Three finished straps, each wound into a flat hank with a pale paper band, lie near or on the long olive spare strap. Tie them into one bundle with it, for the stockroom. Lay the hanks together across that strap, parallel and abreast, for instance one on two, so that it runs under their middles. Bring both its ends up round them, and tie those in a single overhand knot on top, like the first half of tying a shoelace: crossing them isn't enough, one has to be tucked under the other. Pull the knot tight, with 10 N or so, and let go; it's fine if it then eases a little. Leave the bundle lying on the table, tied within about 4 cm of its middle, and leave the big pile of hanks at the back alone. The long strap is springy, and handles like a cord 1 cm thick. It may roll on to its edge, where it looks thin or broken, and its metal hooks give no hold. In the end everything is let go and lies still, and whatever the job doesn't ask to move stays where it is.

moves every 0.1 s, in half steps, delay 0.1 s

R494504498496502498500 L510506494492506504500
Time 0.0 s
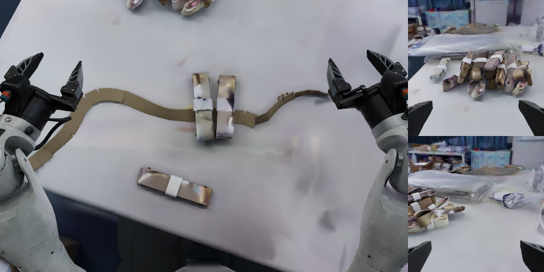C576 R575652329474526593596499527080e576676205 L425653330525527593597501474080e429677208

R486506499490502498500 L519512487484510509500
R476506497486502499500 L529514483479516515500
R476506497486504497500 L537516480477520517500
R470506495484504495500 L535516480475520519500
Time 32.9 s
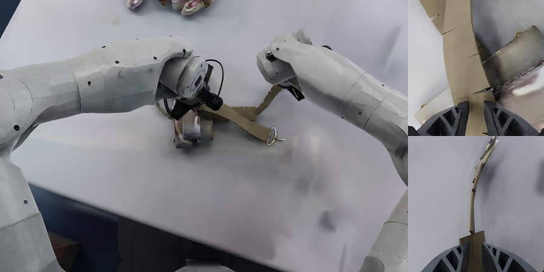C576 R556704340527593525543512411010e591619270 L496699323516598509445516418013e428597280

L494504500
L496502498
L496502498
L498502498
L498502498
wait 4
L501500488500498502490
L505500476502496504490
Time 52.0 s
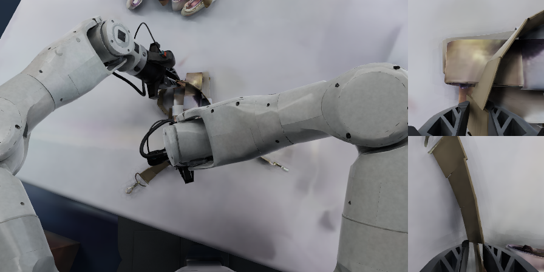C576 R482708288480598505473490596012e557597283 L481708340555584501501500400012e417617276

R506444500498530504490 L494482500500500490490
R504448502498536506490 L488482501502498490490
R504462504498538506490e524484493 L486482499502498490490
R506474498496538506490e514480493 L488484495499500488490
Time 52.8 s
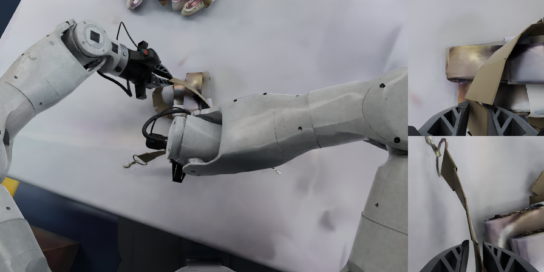C576 R485695289478596514525492596012e566593280 L477702339568573500500500400012e410618271

R504482500498538506490e502482494 L478498495501498486490
R506482502498536504490 L478500493501498486490
R502482502498536506490 L480502493499498486490
R502482502498536506490 L480502493499498488490
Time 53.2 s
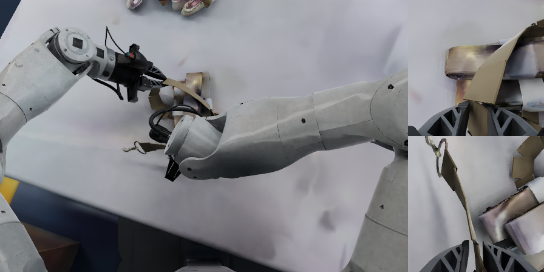C576 R486692289479596519552495585012e566591280 L473701337575566501501501400012e407620269

R502482500498530506490 L482502495500498490490
R502486502500520504490 L486502497500498492490
R502488502500522504490 L488502499500498492490
R502486500498528504490 L486500497500500492490
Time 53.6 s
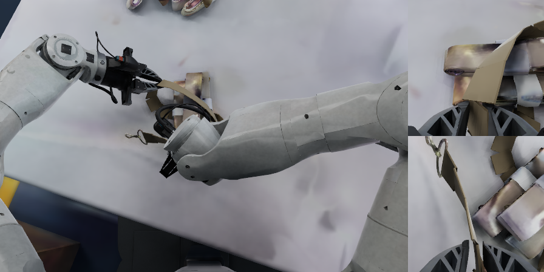C576 R486689289480595522568497573012e567590279 L471701336580560502502501400012e406623267

R502488500498522504490 L486502497500500494490
R502488502500518504490e508510500 L488502499500498494490
R502490502500520502490e508512502 L490500496500498494490
R500496496498512502490 L492500498
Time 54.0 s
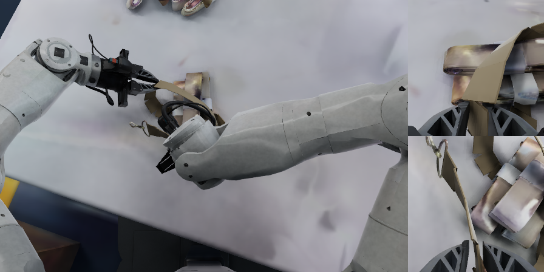C576 R487687290482595525579499561012e568591279 L469701335582557502502500400012e405624267

R498500496 L494500500
hold
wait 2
R496498504498512502490
R496500508496524502490
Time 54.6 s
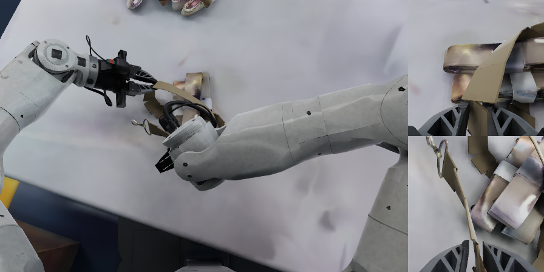C576 R487687289482595525582500557012e568592279 L468701335583556502503500400012e405624266

R495502514496532500490
R493502516494536500490
R489506519494536500490e489540513
R489512523494538502490e491554512
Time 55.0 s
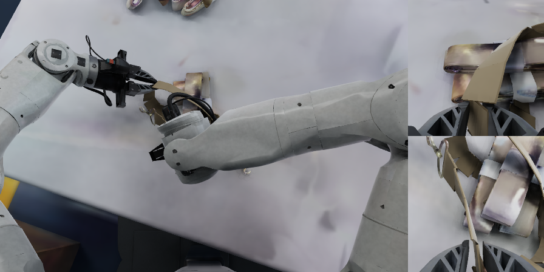C576 R486686294489596527594501535012e565595281 L468701335583556502503500400012e405624266

R487526517490534504490
R489530519492526502490
R489524519494520502490
R493518512496514500490e494540504
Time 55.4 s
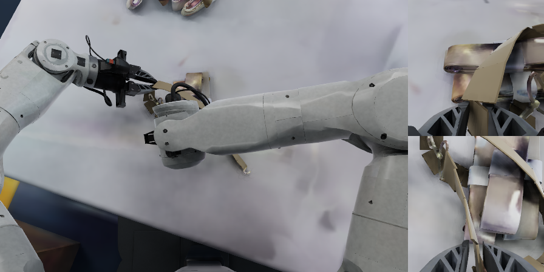C576 R484691298491597524599505514012e563603282 L468701335583556502503500400012e405624266

R492514508498510500490e498542504
R492516504496508502490
R494514506498506502490
R494510508500506502490
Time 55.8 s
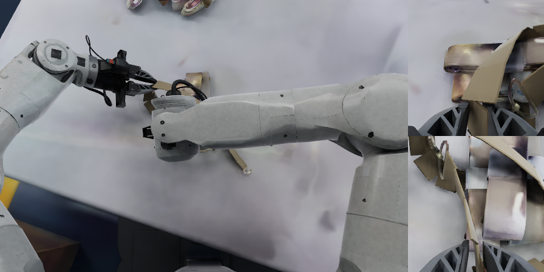C576 R483693300492597523599506508012e562608283 L468701335583556502503500400012e405624266

R494510508498506500490
R494512510498508500490e494524500
R496510506e498524500
R498506498
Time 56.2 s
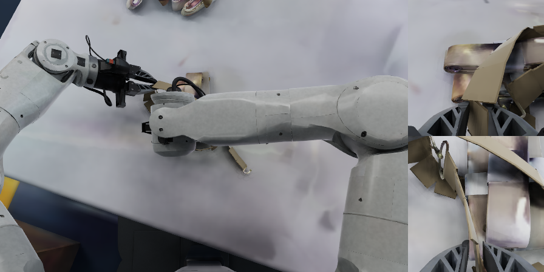C576 R482695301493597523600507503012e562611283 L468701336583556502503500400012e405624266

hold
hold
hold
hold
R499508520504500502490
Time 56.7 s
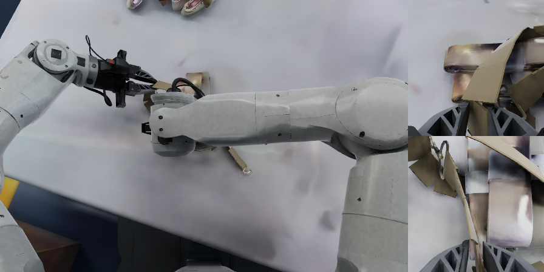C576 R482695301493597522600507503012e562612283 L468701336583556502503500400012e405624266

R498516538506500506490
R500520544506502506490
R500520544506502504490
R496522542508500504490
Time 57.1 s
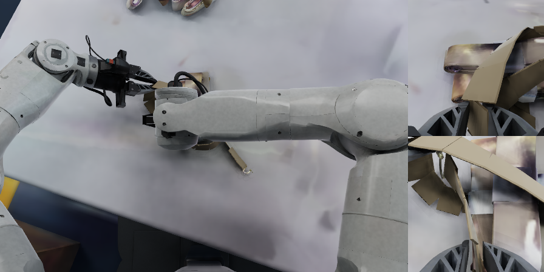C576 R481698310489596527599511503012e562614283 L468701336583556502503500400012e405624266

R492524538508500506490e498528498
R484526535510498506490e496532498
R479528531510496506490
R487520515506498504490
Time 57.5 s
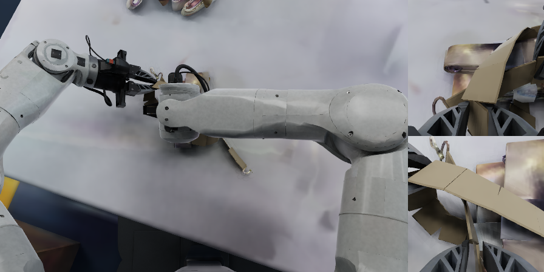C576 R478703318484592535599515506012e562618283 L468701336583556502503500400012e405624266

R489516513504496504490
R487514521506494506490
R489514521508494504490
R493512512504496502490
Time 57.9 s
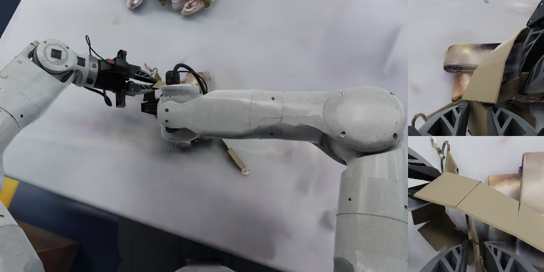C576 R476705322480590539598517510012e561620283 L468701336583556502503500400012e405624266

R492508508504496502490
R494508510504496502490
R494508508504496504490
R494508510
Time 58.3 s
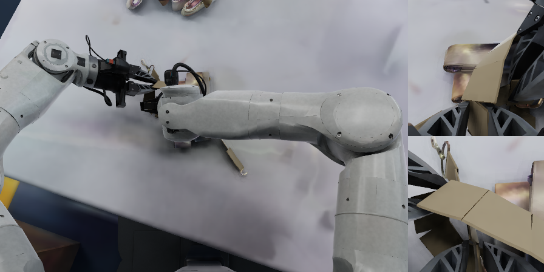C576 R474706324477588541597519513012e560621283 L468701336583556502503500400012e405624266

R496508510502496502490
R496506510504496502490
R498504504
hold
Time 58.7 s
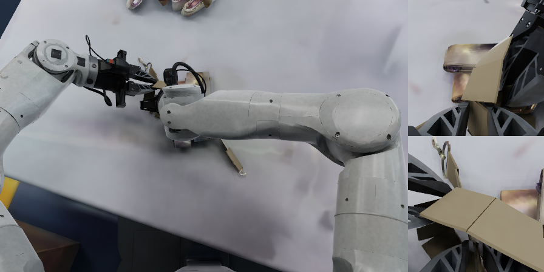C576 R473707326475587542597520515012e560621282 L468701336583556502503500400012e405624266

hold
hold
L500500500500500500521
L502500500500500500521
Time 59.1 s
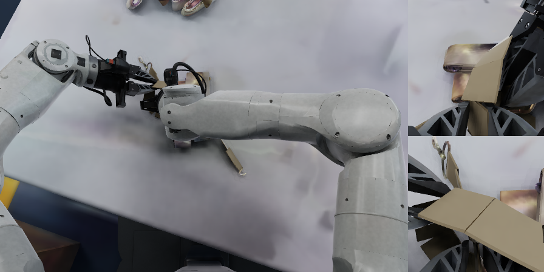C576 R474707326475587542597520515012e560622282 L468701336583556502503500400016e405624266

L502500500500500500516
hold
hold
hold
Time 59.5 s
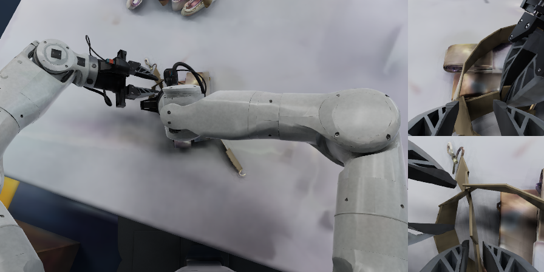C576 R474707326475587542597520515012e560622282 L468701336583556502503500400032e405624266

hold
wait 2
L478486499
L454470498
L444472511512508501500
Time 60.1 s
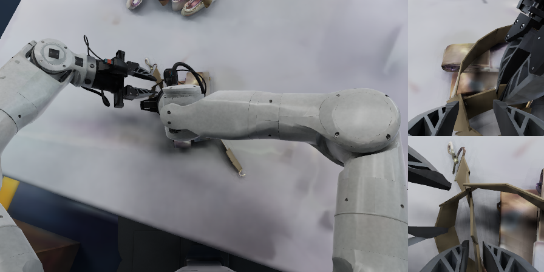C576 R474707326475587542597520515012e560622282 L464699335582557502502500400032e404624266

L453484518522514505500
L471494515514508505500
R500498500502494500490 L481502515516512505500
R498496502504490502490 L483510517522518505500
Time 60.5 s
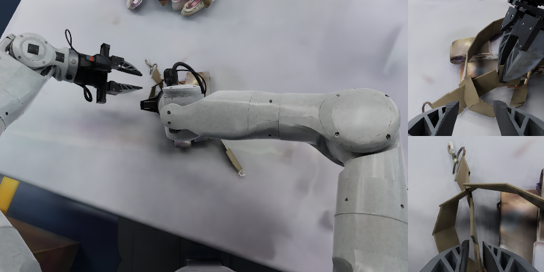C576 R473707326474587542596520517012e560621282 L457697337581559502492513401032e404623266

R500496502502492502490 L487510515516512503500
R502496502502494500490 L487510513512510505500
R502496502502494500490 L489508511514512505500
R502496500502494500490 L491508510514510503500
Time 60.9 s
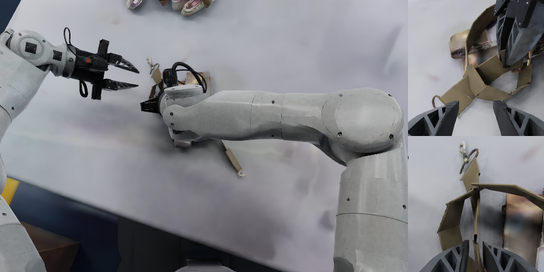C576 R473707326471586542595521522012e561621282 L455699340579561501482525405032e407624268

R504496502502494500490 L490510508512508503500
R502496500 L494506506506504502500
R504498502 L494506506506506502500
L492506508510508504500
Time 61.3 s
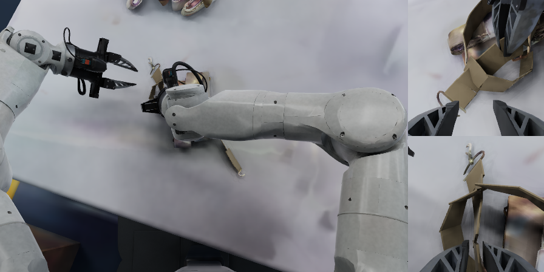C576 R473706326470586542595521525012e562620282 L453700341578562501477531408032e409625269

L492508510512508503500
L494504506506504502500
L498504502
hold
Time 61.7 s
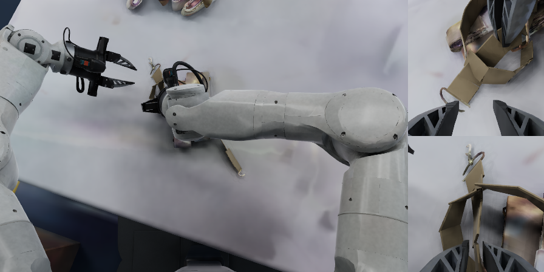C576 R473706326470586542595521525012e562620282 L452701343578563501473535410032e410625270

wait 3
L496500500496490504500
L494498502492482508500
L494494500489476511500
L496492502487470513500
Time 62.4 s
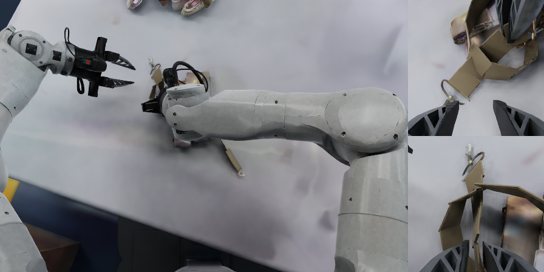C576 R473706326470586542595521525012e562620282 L451701344573568508484528405032e406622267

L494492500487470515500
L496490500487470513500
L496490500487470513500
L496490500487468513500
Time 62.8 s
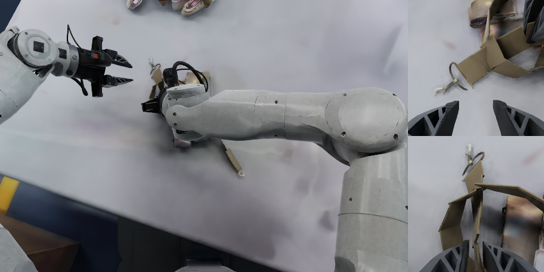C576 R473706326470586542595521525012e562620282 L449701344563576516505517402032e400616263

L496490502487468513500
L496492502487470513500e489494489
L496492502487470513500e494498492
L500490504487468511500
